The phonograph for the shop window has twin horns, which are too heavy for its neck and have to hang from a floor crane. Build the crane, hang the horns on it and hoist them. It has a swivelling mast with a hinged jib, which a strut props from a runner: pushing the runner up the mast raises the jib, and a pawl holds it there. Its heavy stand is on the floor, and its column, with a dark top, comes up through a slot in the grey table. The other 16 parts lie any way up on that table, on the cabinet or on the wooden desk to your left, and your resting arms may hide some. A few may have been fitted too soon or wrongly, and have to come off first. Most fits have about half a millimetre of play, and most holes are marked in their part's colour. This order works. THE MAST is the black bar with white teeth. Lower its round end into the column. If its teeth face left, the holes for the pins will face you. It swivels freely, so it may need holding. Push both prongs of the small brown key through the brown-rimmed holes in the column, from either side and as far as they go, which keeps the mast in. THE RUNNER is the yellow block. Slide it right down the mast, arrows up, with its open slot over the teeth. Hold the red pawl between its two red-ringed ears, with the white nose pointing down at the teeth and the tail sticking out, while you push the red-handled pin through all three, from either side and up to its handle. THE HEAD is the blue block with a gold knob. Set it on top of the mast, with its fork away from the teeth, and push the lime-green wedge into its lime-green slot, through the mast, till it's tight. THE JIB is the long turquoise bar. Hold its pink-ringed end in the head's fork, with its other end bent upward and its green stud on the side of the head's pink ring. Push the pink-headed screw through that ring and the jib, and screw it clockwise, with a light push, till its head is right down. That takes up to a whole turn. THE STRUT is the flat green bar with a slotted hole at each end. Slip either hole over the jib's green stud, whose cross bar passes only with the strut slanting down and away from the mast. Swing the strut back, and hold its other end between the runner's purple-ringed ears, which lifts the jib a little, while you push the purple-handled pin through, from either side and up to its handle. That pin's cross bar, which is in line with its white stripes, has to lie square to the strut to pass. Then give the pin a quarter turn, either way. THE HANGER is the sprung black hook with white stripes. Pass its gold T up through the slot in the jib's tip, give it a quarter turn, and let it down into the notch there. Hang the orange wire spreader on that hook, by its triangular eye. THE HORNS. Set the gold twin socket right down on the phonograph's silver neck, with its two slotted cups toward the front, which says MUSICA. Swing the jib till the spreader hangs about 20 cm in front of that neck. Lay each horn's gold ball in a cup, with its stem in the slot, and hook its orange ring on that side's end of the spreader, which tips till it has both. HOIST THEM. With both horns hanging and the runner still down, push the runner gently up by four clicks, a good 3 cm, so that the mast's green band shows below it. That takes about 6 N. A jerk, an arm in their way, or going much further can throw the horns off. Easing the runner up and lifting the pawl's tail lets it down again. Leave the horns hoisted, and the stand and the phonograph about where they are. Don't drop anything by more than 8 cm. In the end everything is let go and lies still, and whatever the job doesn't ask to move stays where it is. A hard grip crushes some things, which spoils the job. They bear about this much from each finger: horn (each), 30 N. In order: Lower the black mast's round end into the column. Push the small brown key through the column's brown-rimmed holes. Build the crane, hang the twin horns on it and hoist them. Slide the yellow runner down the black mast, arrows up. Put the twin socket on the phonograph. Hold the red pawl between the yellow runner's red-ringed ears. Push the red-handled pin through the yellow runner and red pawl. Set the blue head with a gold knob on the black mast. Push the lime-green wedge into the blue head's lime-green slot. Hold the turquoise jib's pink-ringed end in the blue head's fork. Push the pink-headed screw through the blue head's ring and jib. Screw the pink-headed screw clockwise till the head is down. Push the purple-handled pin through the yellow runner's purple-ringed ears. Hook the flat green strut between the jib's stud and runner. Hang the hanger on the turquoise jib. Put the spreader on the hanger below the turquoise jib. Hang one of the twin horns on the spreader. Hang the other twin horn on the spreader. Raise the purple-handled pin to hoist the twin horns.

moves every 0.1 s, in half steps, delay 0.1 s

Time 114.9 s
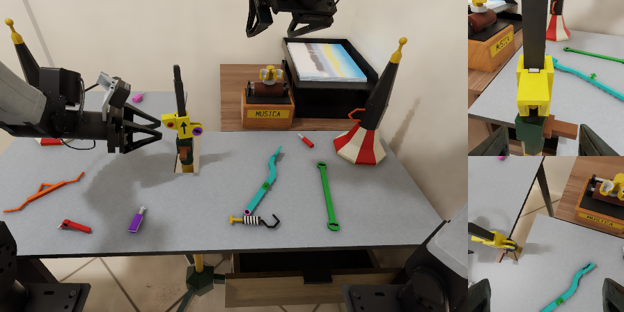C541 R513538377466577554591513539078 L460587376595521523525494403050

L494482507512498502500
L493482508512498502500
L493482508510498501500
L494486507510498501500
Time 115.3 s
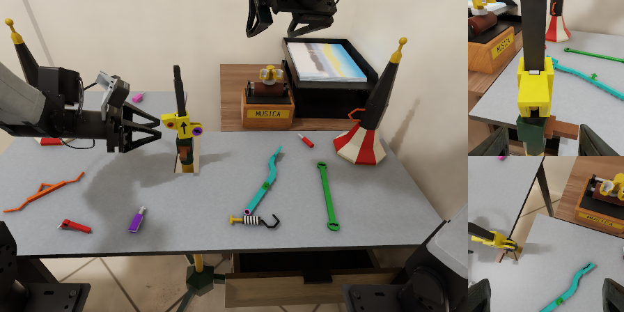C541 R513538377466577554591513539078 L460586376595520524525496403050

L496490505506498502500
L499494504
L499496504
L499500504
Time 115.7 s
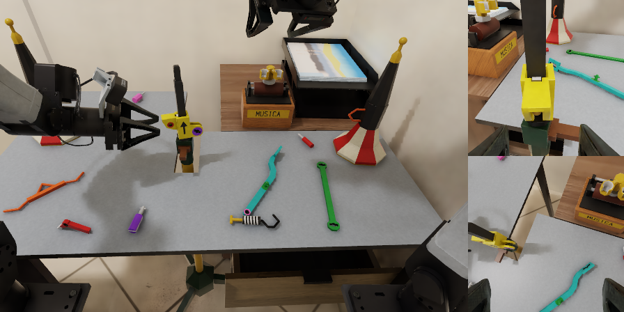C541 R513538377466577554591513539078 L459585376595520524525499403050

L499500504
L499500504
L499500504
L499500504
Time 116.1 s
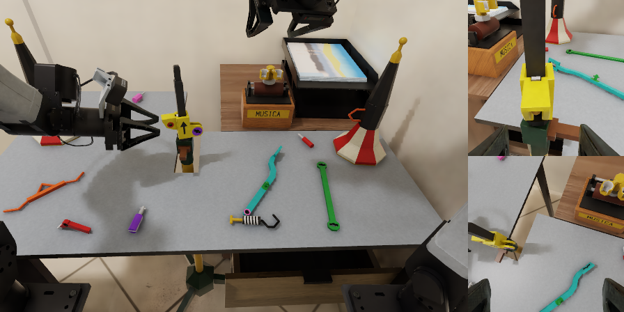C541 R513538377466577554591513539078 L459585376595520524525498403050

L501500504
L501500504
L501500504
hold
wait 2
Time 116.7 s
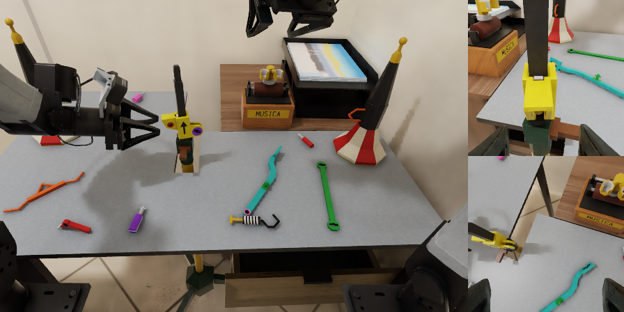C541 R513538377466577554591513539078 L459585377595521525526499403050

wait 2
L498500501498498501500
L495502503493496502500
L486504506486490504500
L479502508479486506500
L487498502471484506494
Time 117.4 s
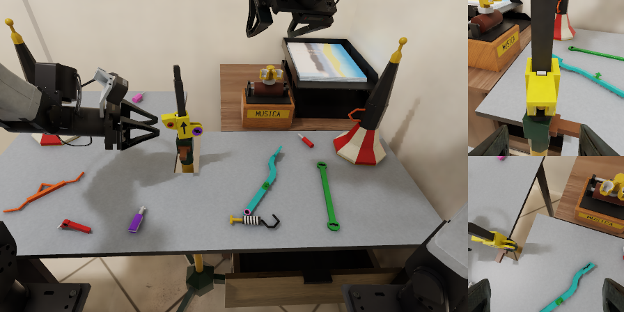C541 R513538377466577554591513539078 L458586377593525526529491405050

L501494496465486504494
L507494490459484504500
L508498488455480505500
L513498485455478505500
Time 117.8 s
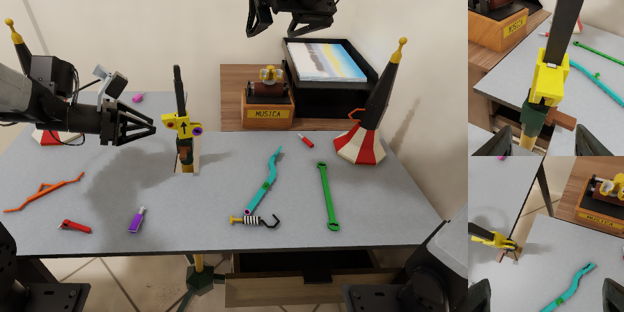C541 R513538377466577554591513539078 L457585376589534529540471413045

L513498485453478505500
L511500483451476504500
L509500484453474505500
L508500481455472505500
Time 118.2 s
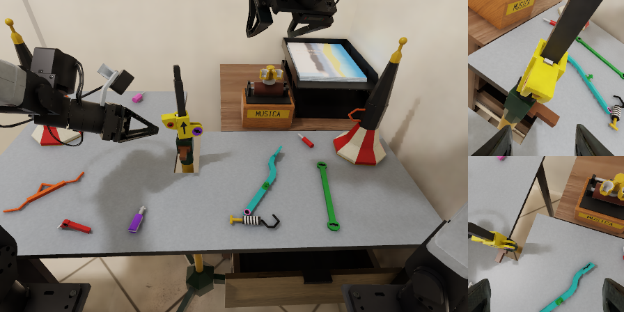C541 R513538377466577554591513539078 L458585373585543530549455425045

L506500479455470505500
L504500478455468505500
L504502478455468505500
L502502478455466505500
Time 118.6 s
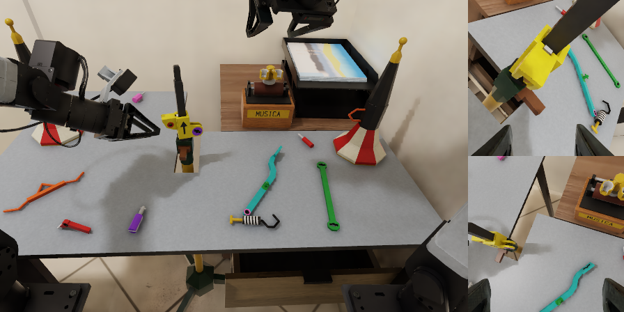C541 R513538377466577554591513539078 L459585368579553530560442445045

L501502477457466504500
L497502476459464504500
L495504475458462506500
L491504474458462506500
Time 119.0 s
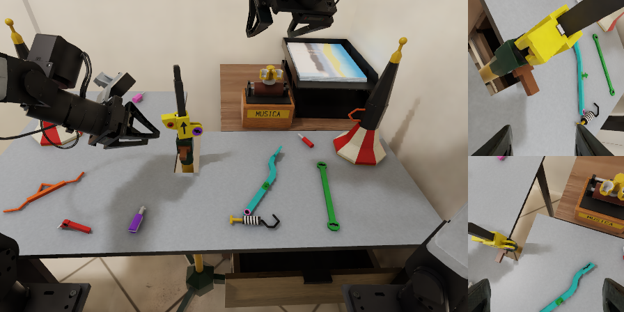C541 R513538377466577554591513539078 L458585363571563530570434473045

L488504478460460507500
L486504477463458506500
L486506477465458506500
L482508476464458508500
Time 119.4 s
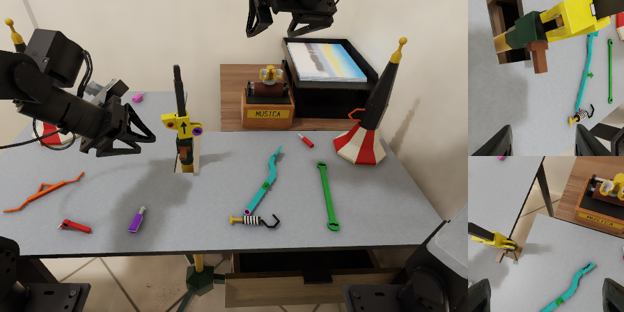C541 R513538377466577554591513539078 L456585358563572530575434500045

L478510475464456508500
L476510476466456509500
L474508476468454509500
L473510477467454511500
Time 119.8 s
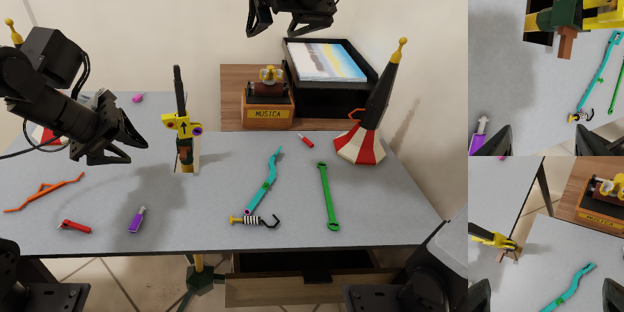C541 R513538377466577554591513539078 L452587354554579529576439524045

L471510477469454512500
L467510478471454512500
L466510475473454513500
L463510477473452513500
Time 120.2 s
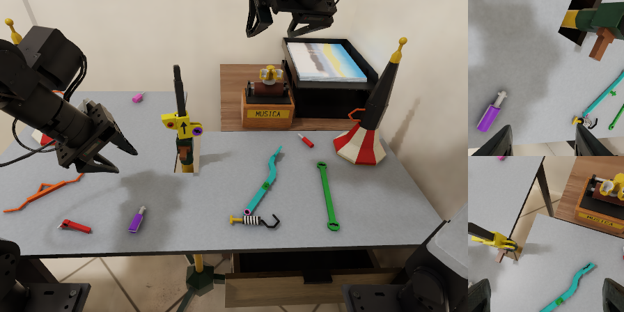C541 R513538377466577554591513539078 L448588349544586526571449549045

L463510478473452515500
L460512480473452515500
L461514478474454517500
L459516477473452519500
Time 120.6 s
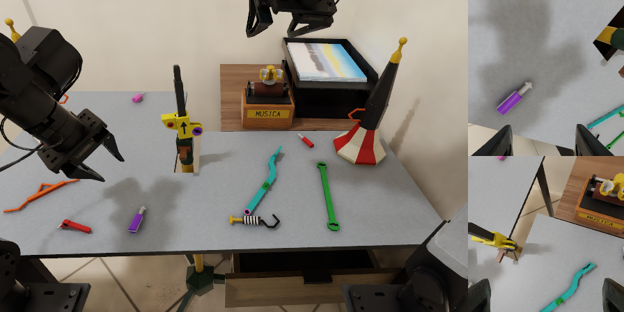C541 R513538377466577554591513539078 L442589345532592521560463571045

L455518476473452519500
L454520474473452521500
L451524469470452522500
L450522466472452525500
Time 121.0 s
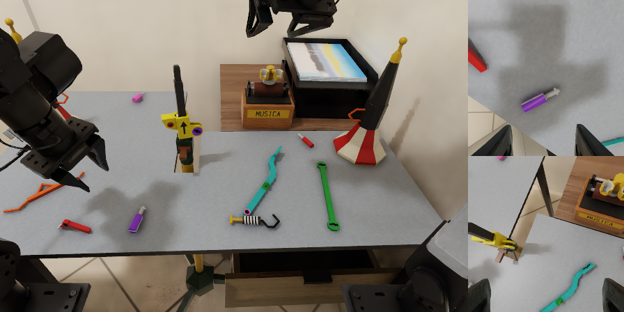C541 R513538377466577554591513539078 L436591339519597513545480587045

L450520464473452527500
L458516465476452526500
L467516465476452524500
L477522481485464516500
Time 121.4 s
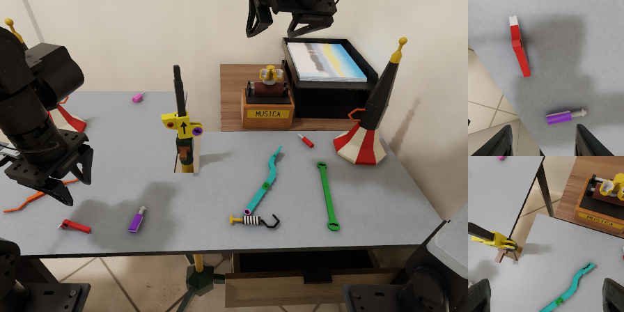C541 R513538377466577554591513539078 L430593333507600502525496597045

L486528492493478510500
L490532493496490507500
L489532486493496508500
L489532482491498508500
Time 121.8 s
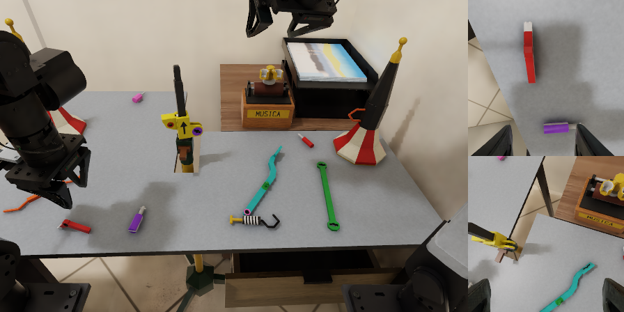C541 R513538377466577554591513539078 L430595334505600503517496598045

L490534485491498508500
L491536483491498508500
L489538480491498508500
L489534480491500508500
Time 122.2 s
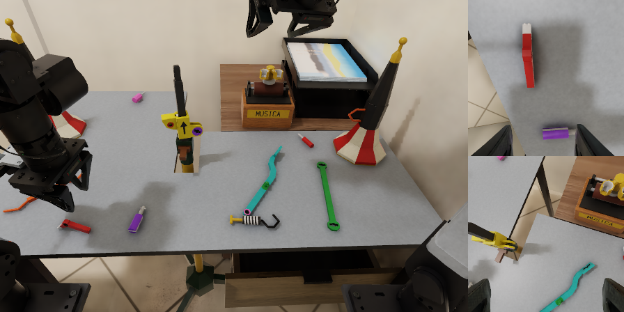C541 R513538377466577554591513539078 L429597334505600504517495599045

L489528480491500508500
L491522483491500508500
L491520483491500508500
L491520483492500506500
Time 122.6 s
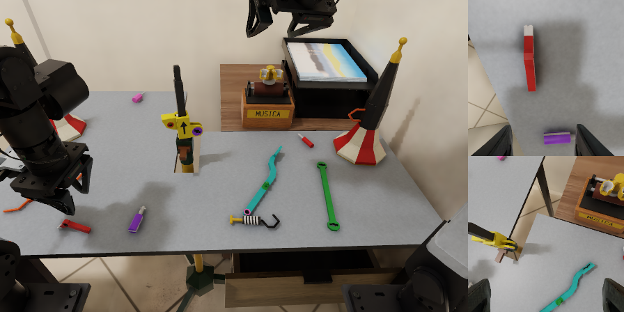C541 R513538377466577554591513539078 L429599334505600503516496599045

L491520483492500506500
L494516486492500506500
L496510493494500505500
L497504495
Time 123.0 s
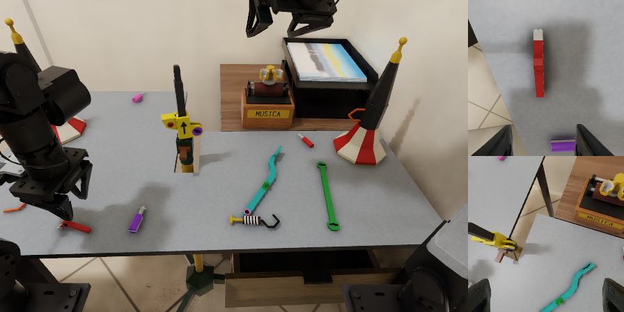C541 R513538377466577554591513539078 L428601332502600500517500599045

L499502498
hold
hold
L501508498
L501514498
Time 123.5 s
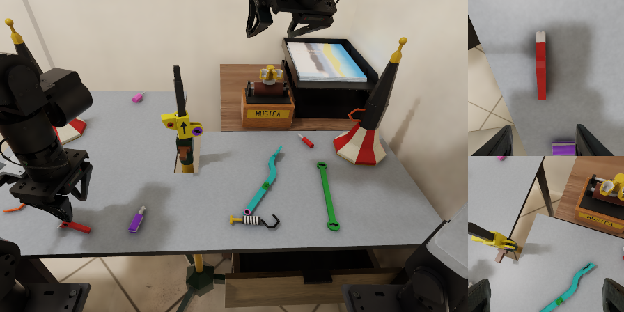C541 R513538377466577554591513539078 L428601332502600500516500599045

L501530498
L501542498
L499532496
L499528496
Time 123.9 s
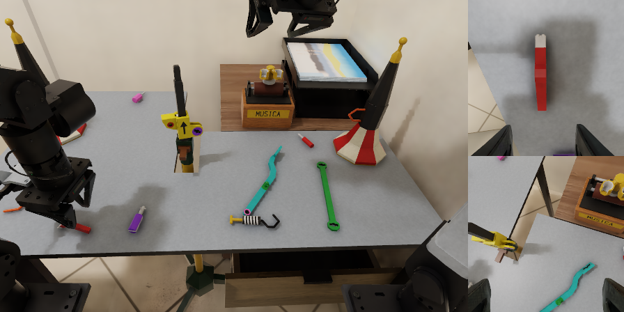C541 R513538377466577554591513539079 L428607331502600499516500599045

L502528501
L502530501
L501526498
L500520500
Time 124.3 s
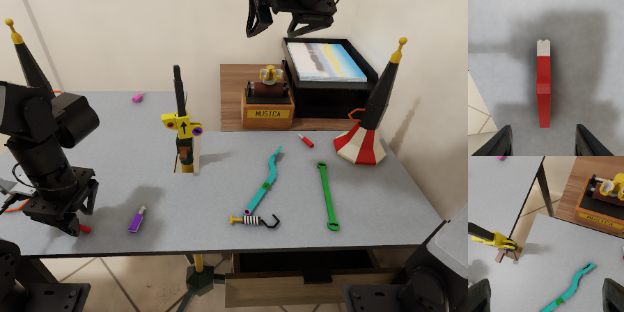C541 R513538377466577554591513539079 L428612331502600500516500599045

L500516500
L502514501
L502516501
L502516501
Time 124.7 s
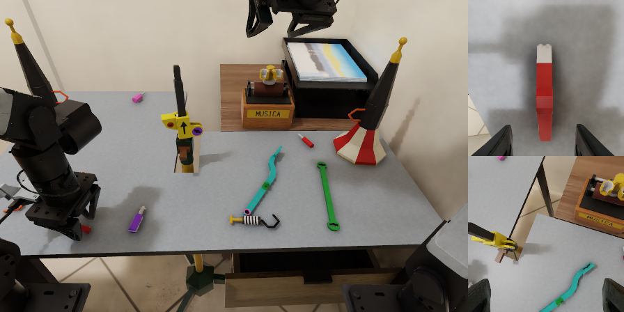C541 R513538377466577554591513539079 L428614331502600500516500599045

L500512500
L500506500
hold
hold
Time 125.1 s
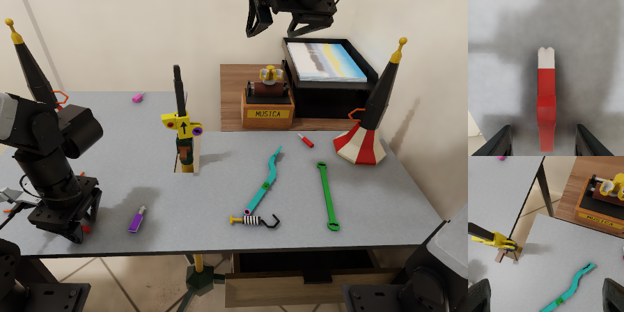C541 R513538377466577554591513539079 L428616331502600499516500599045

hold
hold
hold
L500500500502502501460
L500500500502502501460
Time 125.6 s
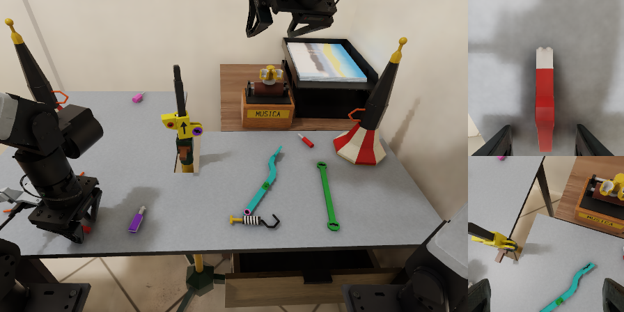C541 R513538377466577554591513539079 L428616331502600500516500599021

L500498500500502500479
L501498502500500500493
L501498502502500501493
L501498502502500501493
hold
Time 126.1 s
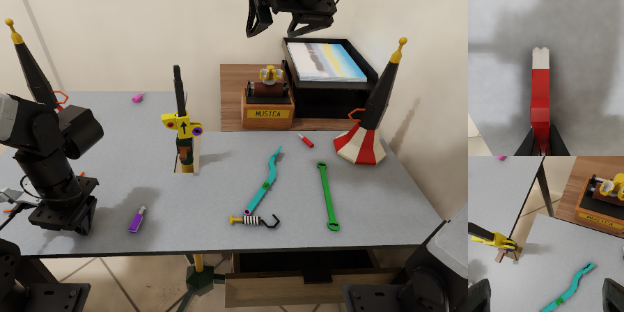C541 R513538377466577554591513539079 L428616331501600499517500599007

hold
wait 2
L505484512505500497493
L508468523509500497493
L506458521507500496493
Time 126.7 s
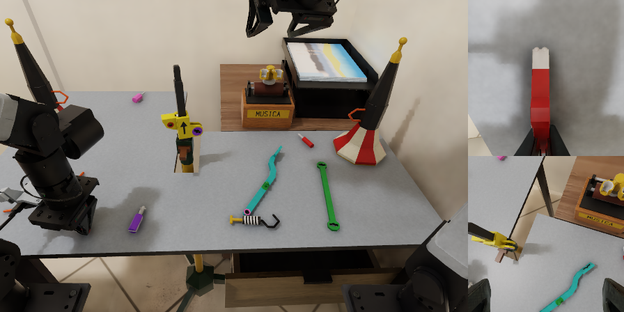C541 R513538377466577554591513539079 L428615332502600501517499599007

L506454514502500499494
L511456512502518499493
L518456516504534499493
L523460521506548500494
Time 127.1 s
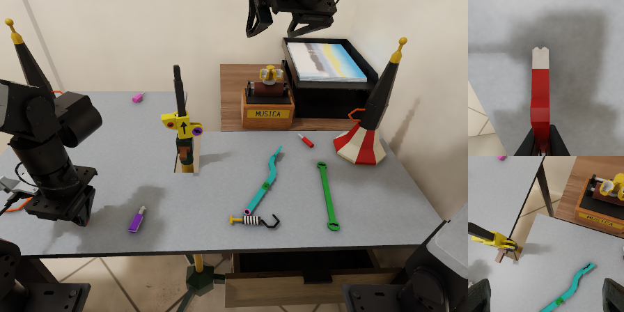C541 R513538377466577554591513539079 L430608333502600501525498597007

L524464524504556499494
L524472524504560501494
L523478521501562502494
L523482519501562502494
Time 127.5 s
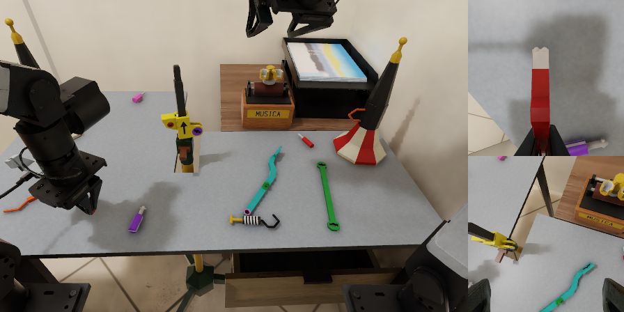C541 R513538377466577554591513539079 L434605336502600502550497587007

L523482521501562502494
L525482522501562502493
L525484522501562502493
L525484522501562502494
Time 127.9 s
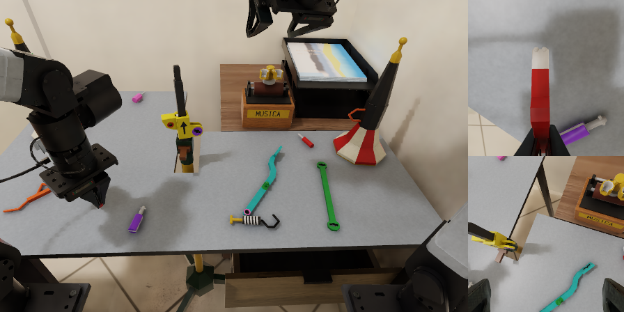C541 R513538377466577554591513539079 L437603338502600502570497572007

L525484522501562502493
L527486523503562503493
L527488523503562503493
L527488521501562502493
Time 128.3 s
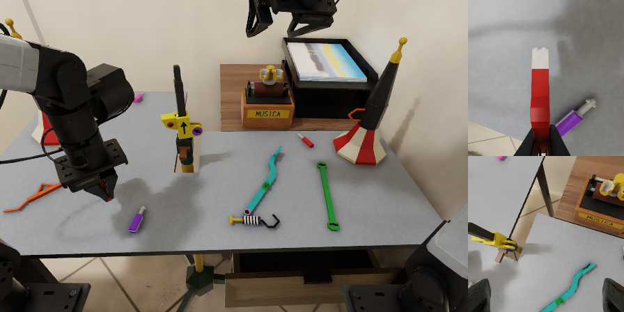C541 R513538377466577554591513539079 L442601341502600502589497546008

L527488523501562502493
L529490521501564502493
L530492519501564502493
L530492519501564502493
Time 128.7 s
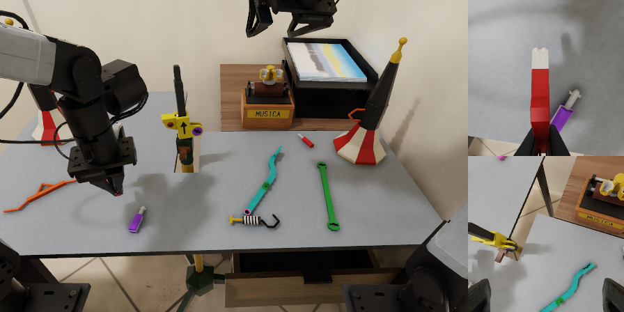C541 R513538377466577554591513539079 L446601343502600502598498522008

L529490521501562502493
L531492522501562502493
L532494520501562502493
L532496518501562502493
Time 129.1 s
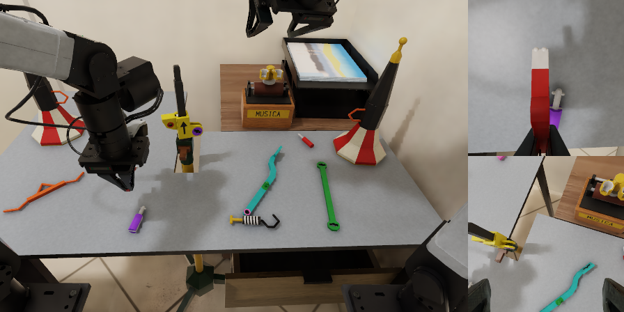C541 R513538377466577554591513539079 L450600346501600502600499494008

L532494518501562502493
L532494518501562502493
L534496519501562502493
L535498517501562502493
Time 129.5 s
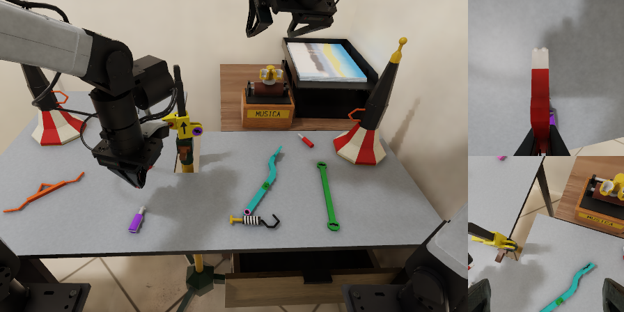C541 R513538377466577554591513539079 L455600348501600502593500462008

L535498517501564502493
L535498515501564502493
L537498515501562502493
L537498515499562502493
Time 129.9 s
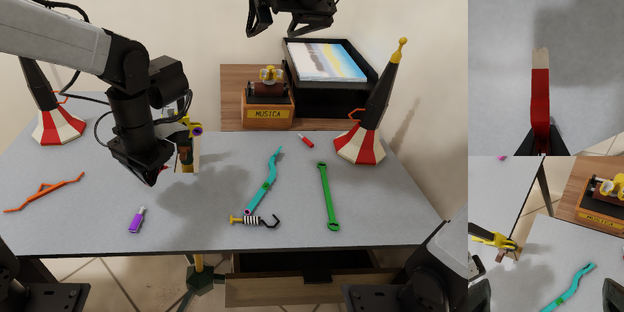C541 R513538377466577554591513539079 L460600349500600502580501440008

L537500515499562502493
L540500514500562500493
L540502512499562502493
L541502510499562502493
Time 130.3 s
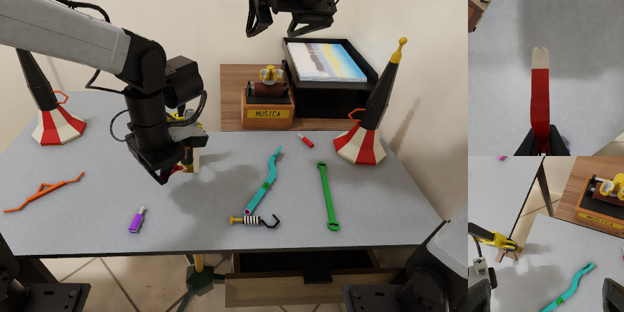C541 R513538377466577554591513539079 L466601351500600503557502418008

L541504510499562502493
L543504511499564502493
L543506511499564502493
L543514504497562503493
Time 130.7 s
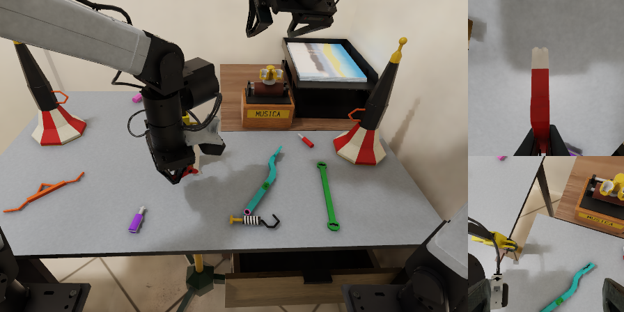C541 R513538377466577554591513539079 L472602352500600503531503405008

L538522497496560505493
L528518498496542505493
L516520501497526503493
L510522507498514499493
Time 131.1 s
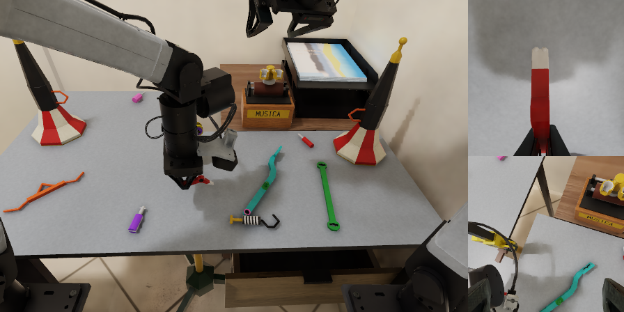C541 R513538377466577554591513539079 L475605351497600501514501401008

L510524507499510498493
L506522502498508499493
L499524496496506501493
L495528494495506503493
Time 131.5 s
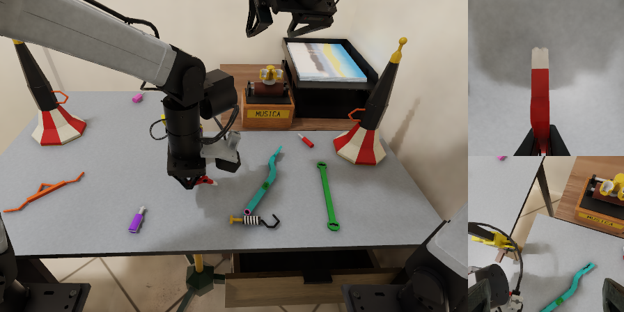C541 R513538377466577554591513539079 L477607353499600503512503401008

L495532494495504503493
L495534494493504502493
L496534493493504502493
L496526493493504502493
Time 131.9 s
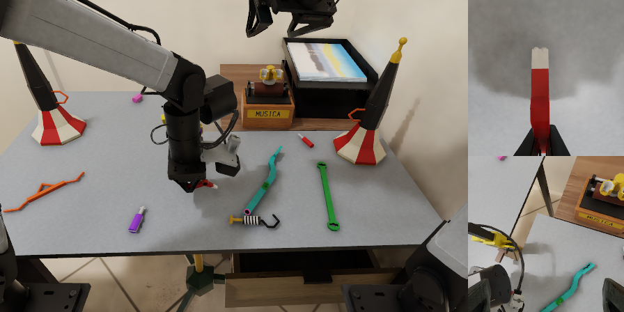C541 R513538377466577554591513539079 L477610353499600503511503401008

L495520494495504503493
L497516495495504503493
L497516495495504503493
L497516495495504503493
L497514495495504503493
